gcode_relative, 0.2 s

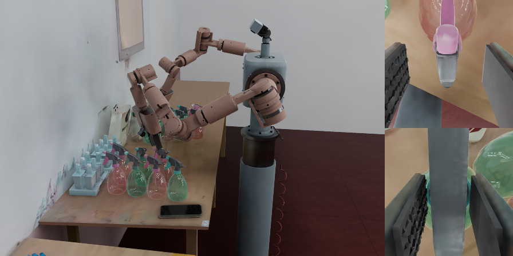R 599 -230 179, 46 -19 -87, -37 -93 0, 25. L 462 243 213, -23 -20 -95, 65 -76 0, 43. Camera 87 1769 861, 13 -93 -34, -99 -14 0

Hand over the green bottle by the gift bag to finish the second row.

T1 G91 G1 X-0.5 Y2.3 Z11.7 A0.0 B0.0 C0.0 S0.0
T2 G91 G1 X-0.2 Y-0.6 Z12.2 A0.0 B0.0 C0.0 S43.6
